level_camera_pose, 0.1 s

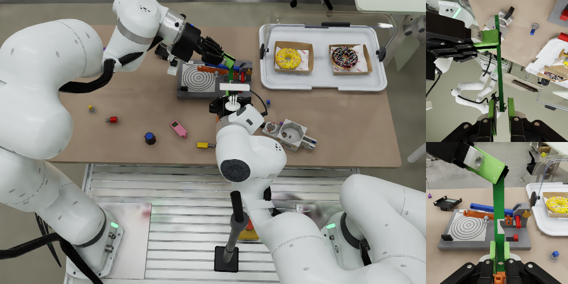R 50 897 571, 0 45 89, 100 1 -1, 13. L 46 807 630, 86 45 -24, 1 46 89, 20. Camera 1051, 0 91 42, 100 0 0
R513724393500545589600501499013 L512702407586545476501546589020

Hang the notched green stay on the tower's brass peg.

R513724393500545589600501499000 L512702408586545476501546589019
